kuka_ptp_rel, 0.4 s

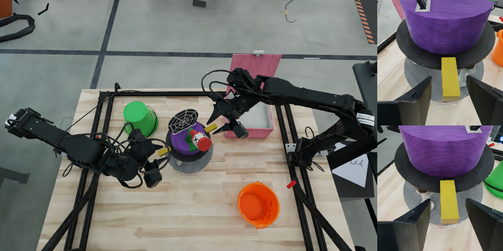R joints -24 84 73 -37 -40 -35, 55 -70 264, -37 73 -57, 89 45 0, 39. L joints -23 75 65 -38 -40 -35, -38 104 263, 38 -73 -57, -89 -45 -1, 39. Camera -254 5 919, 44 1 -90, -1 -100 -2

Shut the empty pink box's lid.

R: PTP_REL {A1 -2.00, A2 -2.21, A3 0.32, A4 -2.88, A5 0.00, A6 -0.38}
R: GRIP(39.6)
L: PTP_REL {A1 -3.20, A2 -1.46, A3 0.58, A4 -3.17, A5 -3.22, A6 -2.61}
L: GRIP(39.5)
